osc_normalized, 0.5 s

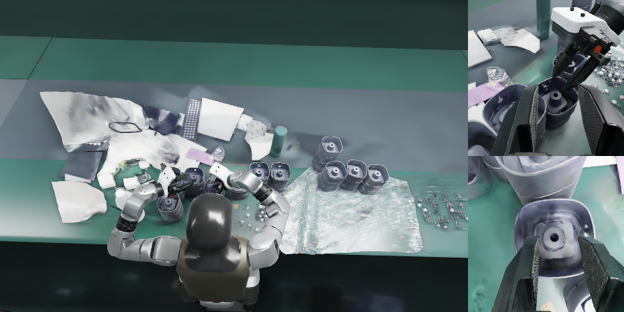R 308 22 119, 25 58 -77, 91 -42 -2, 30. L 269 114 224, 53 -78 -34, -82 -57 2, 30. Camera -197 -50 1141, 53 0 -85, 3 -100 2

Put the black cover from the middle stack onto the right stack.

[0.014, 0.042, -0.121, 0.000, 0.000, 0.000, 0.26, 0.001, 0.002, -0.002, 0.000, 0.000, 0.000, 0.28]
